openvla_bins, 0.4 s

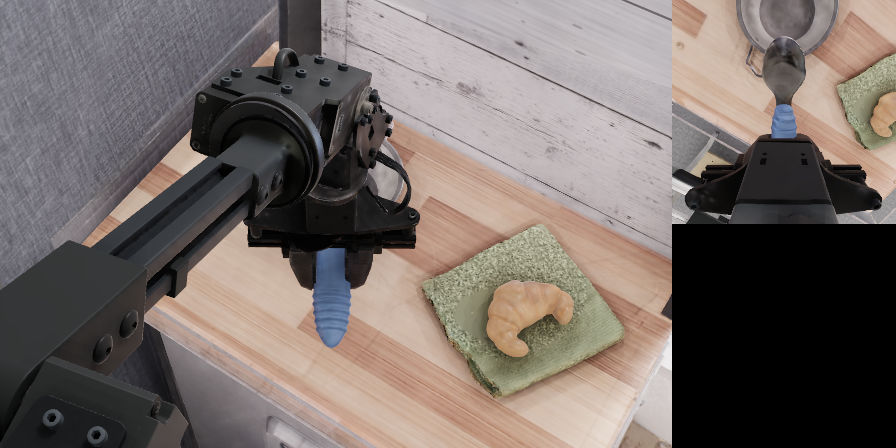R -2 26 588, 1 55 84, 100 0 -1, 22. Camera 599, 0 -55 -83

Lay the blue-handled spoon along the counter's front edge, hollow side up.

122 138 136 126 97 81 66
